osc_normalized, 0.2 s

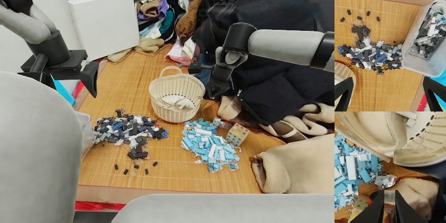R 546 -107 149, 12 10 -99, 94 -32 8, 13. L 365 279 303, 3 0 -100, -5 100 0, 89. Base. Camera 64 60 549, 70 1 -72, 0 -100 -1

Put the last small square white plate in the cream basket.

[0.173, 0.232, 0.026, 0.031, -0.061, 0.112, 0.80, 0.000, 0.000, 0.000, 0.000, 0.000, 0.000, -0.98, 0.000, 0.000, 0.000]
